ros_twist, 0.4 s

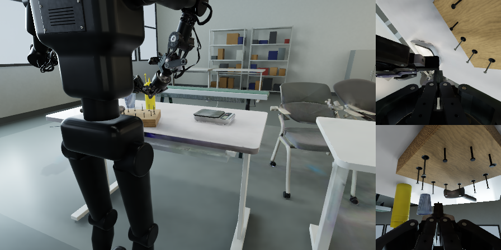R 327 17 142, 33 69 -64, -90 43 0, 1. L 333 43 159, 45 -70 -56, 34 71 -61, 2. Camera -575 -596 339, 87 39 -31, 41 -91 0

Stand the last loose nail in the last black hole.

right_twist: {linear: {x: 0.000, y: 0.001, z: 0.001}, angular: {x: 0.00, y: 0.00, z: 0.00}}
right_gripper: {position: 0.026}
left_twist: {linear: {x: -0.002, y: -0.004, z: 0.004}, angular: {x: -0.02, y: 0.00, z: -0.01}}
left_gripper: {position: 0.000}
